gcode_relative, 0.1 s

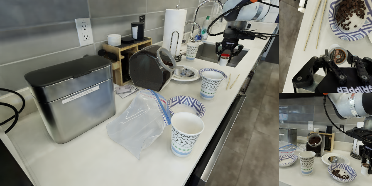R 629 -262 90, 2 0 -100, 71 71 2, 50. Camera 84 562 408, 75 -38 -54, -45 -89 1

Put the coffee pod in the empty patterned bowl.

G91 G1 X-0.2 Y-0.3 Z-0.3 A0.0 B-0.1 C0.0 S9.9
